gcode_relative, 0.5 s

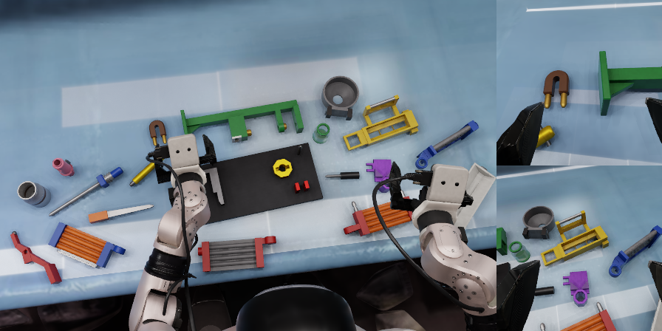R 270 -268 185, 85 -17 -49, -20 -98 -1, 84. L 399 136 53, 84 13 -53, 13 -99 -4, 84. Camera 86 37 952, 28 -3 -96, -10 -100 0

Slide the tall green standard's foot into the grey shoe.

T2 G91 G1 X9.1 Y-1.5 Z-5.4 A-0.1 B-0.1 C-0.1 S83.6
